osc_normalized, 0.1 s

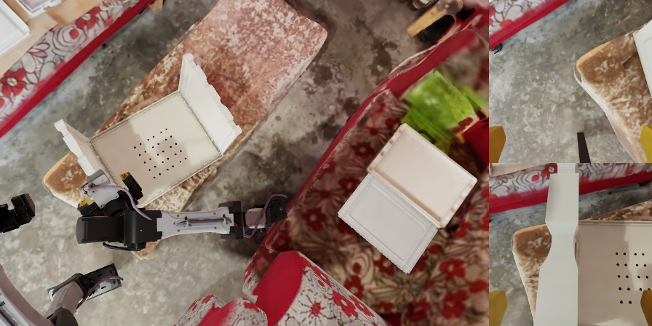R 242 115 283, 70 17 -69, 26 -97 2, 94. L 279 349 313, 48 -2 -88, -3 -100 1, 94. Camera 97 -22 1249, 9 -24 -97, -36 -91 20

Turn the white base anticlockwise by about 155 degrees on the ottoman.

[0.003, 0.008, -0.021, -0.005, 0.002, -0.004, -1.00, 0.000, 0.000, 0.000, 0.000, 0.000, 0.000, -1.00]
